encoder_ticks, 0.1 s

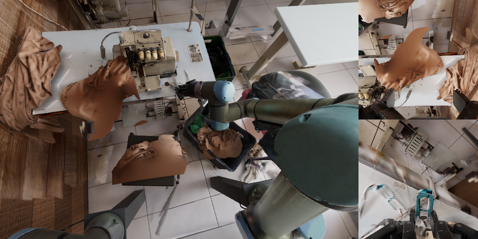R joints 97 -56 120 -192 -69 -25, 603 -43 38, 51 43 -74, -65 76 0, 24. L joints 73 -127 111 -103 -82 -14, 373 412 436, 49 0 -87, 0 100 0, 88. Camera 229 64 702, 29 -12 -95, -15 -99 8
3152,1406,3418,-134,1264,1761,24,2873,604,3310,875,1112,1887,88

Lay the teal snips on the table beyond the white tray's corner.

3152,1371,3417,-98,1265,1760,0,2873,604,3310,875,1112,1887,88
